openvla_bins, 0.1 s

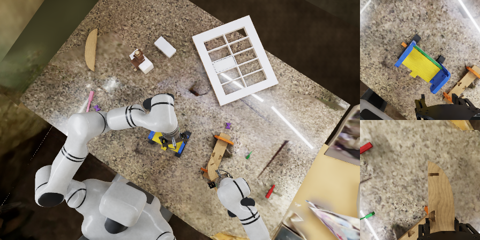R 153 249 1047, -3 12 99, -90 44 -8, 49. L -17 86 932, 8 34 94, 97 -25 1, 61. Camera 1163, 1 -11 -99

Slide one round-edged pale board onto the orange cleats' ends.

123 117 129 128 130 143 30 127 127 128 128 128 128 255
